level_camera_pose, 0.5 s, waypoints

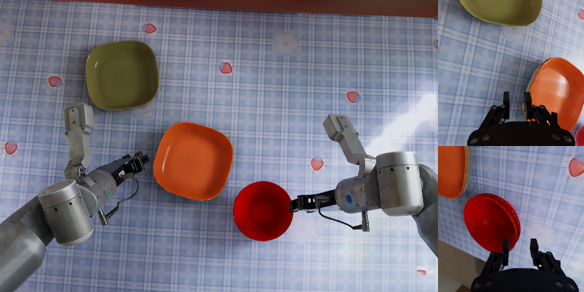R 154 1086 132, -41 91 -2, 91 42 4, 30. L -163 1102 224, 25 84 49, 92 -37 16, 20. Camera 1178, 0 98 22, 100 0 0
R539771283459591498591542504030 L459776306525584549592463516020

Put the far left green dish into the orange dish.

R539771283459591498591541504030 L435778336519589541580462545025
